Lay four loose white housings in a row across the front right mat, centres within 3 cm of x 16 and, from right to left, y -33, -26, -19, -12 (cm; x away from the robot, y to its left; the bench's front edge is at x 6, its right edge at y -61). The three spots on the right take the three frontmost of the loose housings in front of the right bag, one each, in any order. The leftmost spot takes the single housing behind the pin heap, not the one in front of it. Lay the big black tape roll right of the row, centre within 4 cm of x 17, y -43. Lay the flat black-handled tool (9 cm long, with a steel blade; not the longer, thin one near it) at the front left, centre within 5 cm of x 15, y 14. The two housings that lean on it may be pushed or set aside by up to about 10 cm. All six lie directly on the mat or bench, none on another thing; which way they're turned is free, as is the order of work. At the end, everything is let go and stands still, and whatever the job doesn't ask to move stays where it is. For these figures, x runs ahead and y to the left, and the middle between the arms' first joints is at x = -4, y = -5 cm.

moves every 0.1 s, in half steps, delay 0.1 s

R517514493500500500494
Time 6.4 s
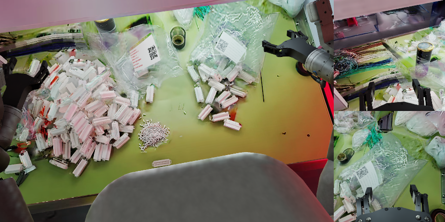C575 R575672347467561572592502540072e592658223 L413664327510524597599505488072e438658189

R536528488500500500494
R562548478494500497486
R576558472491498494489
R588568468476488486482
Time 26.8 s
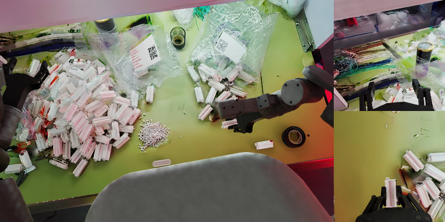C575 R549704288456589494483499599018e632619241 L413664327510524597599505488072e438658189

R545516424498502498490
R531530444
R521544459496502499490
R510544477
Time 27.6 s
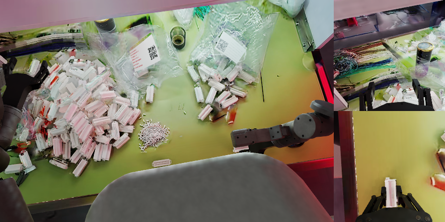C575 R556715276456590493485500599018e637612236 L413664327510524597599505488072e438658189

R498502500500500500519
R498500498500500500515
hold
hold
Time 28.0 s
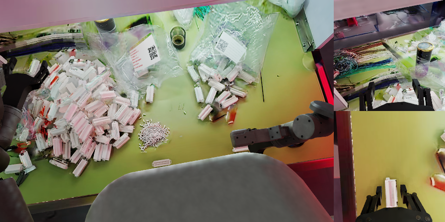C575 R556715276456590494486499599036e637613236 L413664327510524597599505488072e438658189

hold
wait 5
R500480500
R498458502
R483446528502482498500
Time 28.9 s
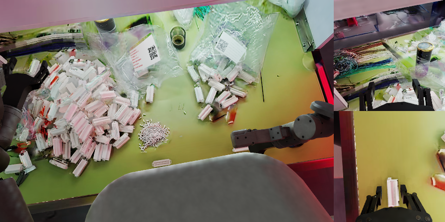C575 R556712275456590494486500599036e636614237 L413664327510524597599505488072e438658189

R468446547503466496500
R444462580507458497500
R434482594507452495500
R425488599507452497500
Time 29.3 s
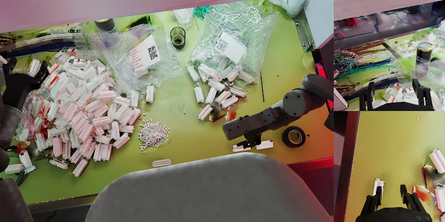C575 R548705286465592481456501590036e629622247 L413664327510524597599505488072e438658189

R427490597509454497500
R440492583507460497500e430498614
R452494571505466497500e441468610
R470496560505474495500
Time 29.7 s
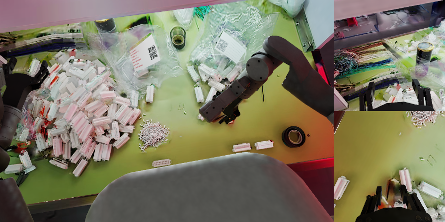C575 R536705301474593475431500572036e614630266 L413664327510524597599505488072e438658189

R476496545505480497500
R488496522502490498500
R496496510e496488513
hold
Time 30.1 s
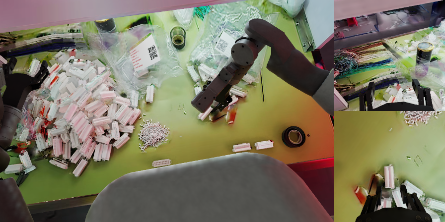C575 R532704307477594474425500566036e608627275 L413664327510524597599505488072e438658189

R501500504
hold
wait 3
R495514495
R492530487
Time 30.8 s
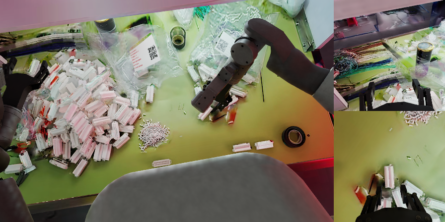C575 R532705307477594475425499566036e608626275 L413664327510524597599505488072e438658189

R491542478
R491542480e494490513
R492536485e493482517
R501528494
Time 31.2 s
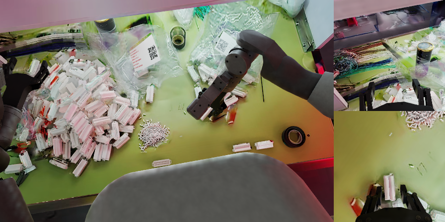C575 R530713304477594475425499566036e607626276 L413664327510524597599505488072e438658189

R497520493
R497516493
R499510494498500500464e498488510
R499504496498500500464e498486510
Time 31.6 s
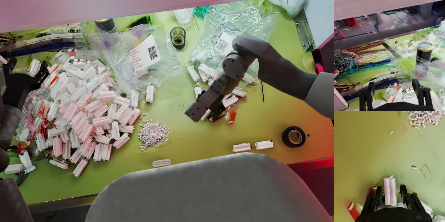C575 R529716303476594474425500567023e606626277 L413664327510524597599505488072e438658189

R504500503500498498477
R502500500500500500482
R500500498500500500482
R500500498500500500482
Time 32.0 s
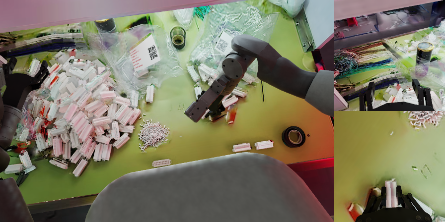C575 R530716303477594474425500567018e607624278 L413664327510524597599505488072e438658189

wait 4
R500476498
R501452496
R509440471502522500490
R517440444502546500490e578458456
R526468413500552502490e584464435
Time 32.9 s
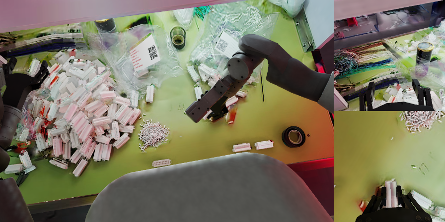C575 R531705297473594479439500579018e615620272 L413664327510524597599505488072e438658189

R532492402500550500490
R531506400498546500490
R525508409498542500490
R519526432498536500490
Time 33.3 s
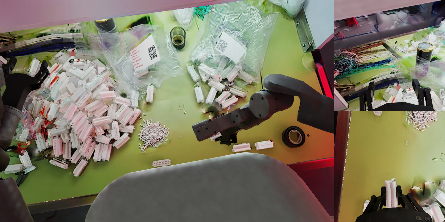C575 R537705279467594491471499596018e627616260 L413664327510524597599505488072e438658189

R512540451498532500490
R509542473498518500490
R505538485
R500530498
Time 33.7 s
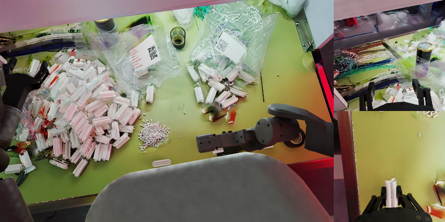C575 R539713273466594495485499599018e630617253 L413664327510524597599505488072e438658189

R498520498
R498510500500500500519
R500504500500500500519
R500502500500500500516
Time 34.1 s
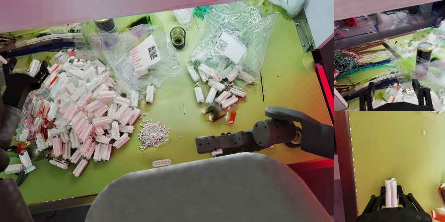C575 R539716273466594495485500599033e629618253 L413664327510524597599505488072e438658189

hold
hold
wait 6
R500474502 L525510498494502501500
R502450502 L549520496486504502500
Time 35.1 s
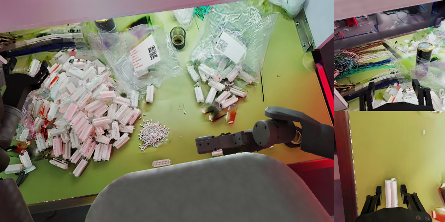C575 R539715272467594495485500599036e631616252 L415664327510526596599506488072e438658189

R521428522501510504500 L582530493479506503492
R541418537501518508500 L601536490473508506492
R571438560503522509512 L619538489471512505489
R589460573505524509512 L623536490471512505493
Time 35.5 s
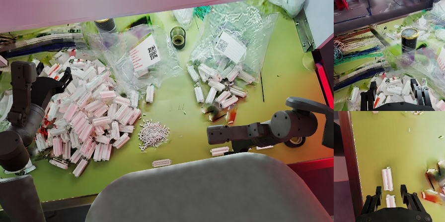C575 R546700278460592497495501600041e636604248 L433673324513545588598506483063e439659190

R604474580503526507515 L625536492471510505491
R605474576501526506509 L625534494471510503494
R603474576503526507513 L627536493471512503490
R599476577503524507509 L623540494471512505493
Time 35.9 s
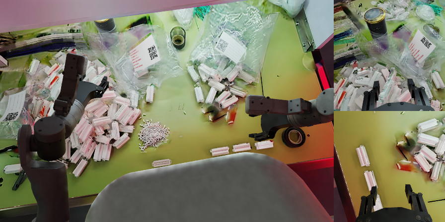C575 R566695293454589506514500599058e640591241 L457682322516565574597505475052e443661197

R589478565501522504511 L613558490469512505491
R575480559501518504507 L601570488469510503494
R556484544501512504507 L584576483469508501500
R543488533502510502500 L580584481467506501500e629498529
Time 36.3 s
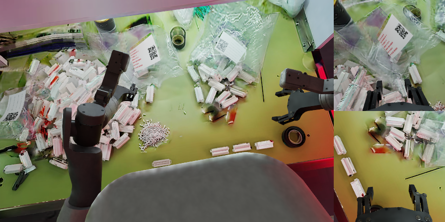C575 R581692305452587513526500597070e640586238 L474694320516578561595505468043e456664205

R519492517502506502500 L572574481472506499500e587494526
R507494509 L555546489482506497500
R500496502 L519520497494502501500
L510506500
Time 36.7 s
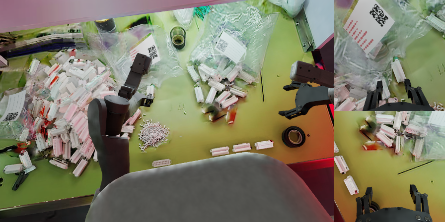C575 R584691306452586514529500596071e640586237 L484705317518586548594500465043e470663209

hold
hold
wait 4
L512514502
L521528506498498500500
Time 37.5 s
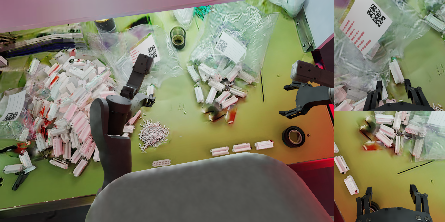C575 R583690306452586514529500596071e640585237 L485706318517585549594501465043e471663209

L523536508
L516536515
L512528516
L508524515
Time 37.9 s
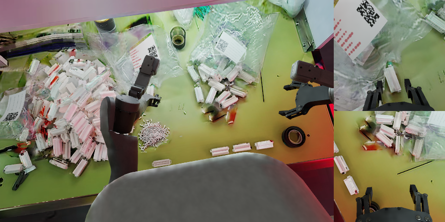C575 R583690306452586514529500596071e640585237 L488713319517586548594500466043e472663210

L504516513
L503510509
L501504506500500498460
L499498504500500498460
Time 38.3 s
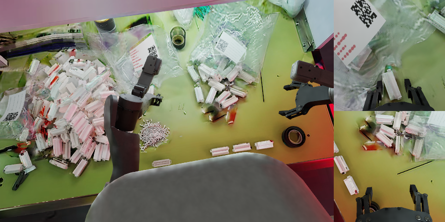C575 R583690306452586514529500596071e640585237 L489716321518586548594500465029e472663212

L497498504500500500472
L497498504500500500482
L498498502500500500482
L498498502500500500482
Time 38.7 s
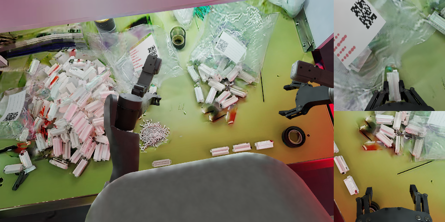C575 R583690307452586514529500596071e640585237 L489716321518586548594500465019e471663212

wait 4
L500474498
L503448496
L523438473504524501490
L544442442504544501490
L555472414502552502490
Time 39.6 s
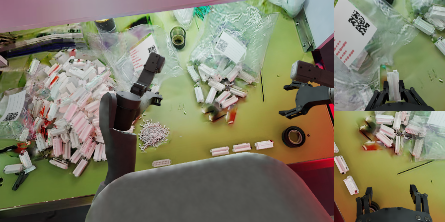C575 R583690307452586514529500596071e640585237 L493705315525586545587500451019e464664210

L569492400500556500490
L569504390500558500490
L571504392500560500490
L566504395500556502490
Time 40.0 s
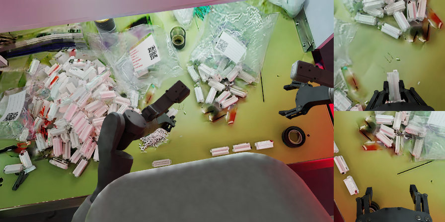C575 R583690307452586514529500596071e640585237 L508704294542586530559499420019e450664204

L563502403500552502490
L557506414500546500490
L549510425502542500490
L538526443500536500490e465494518
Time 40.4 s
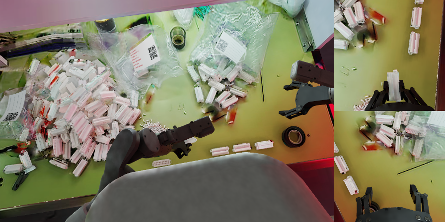C575 R583690307452586514529500596071e640585237 L520705276549586515529500404019e442662204

L527540462500532500490e465494527
L504548487502518502490
L501542494
L499532496
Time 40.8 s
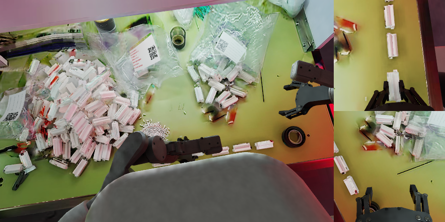C575 R583690307452586514529500596071e640585237 L523713271551586508514500401019e438661206

L503520496e489498508
L502510498500500500520e488498512
L496506501502500502520
L500502500500500500515
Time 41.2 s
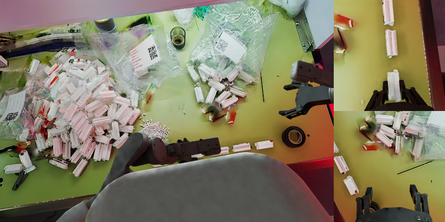C575 R583690307452586514529500596071e640585237 L523716271551585508515500401034e437661207

hold
hold
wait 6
L498474498
L494448497
